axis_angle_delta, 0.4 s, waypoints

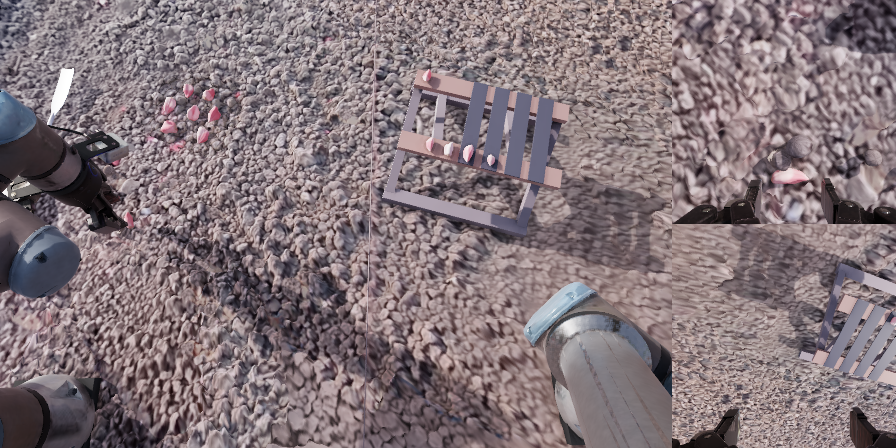R 380 -539 418, 47 2 -88, -2 100 1, 87. L 363 396 58, 0 0 -100, 93 36 0, 51. Camera 66 -5 764, 34 -2 -94, -3 -100 1

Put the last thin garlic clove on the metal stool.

right gripper: 8.8
left position: -0.1 0.0 -3.7; rotation: 0.58 0.81 -0.12 0.1; gripper: 5.1
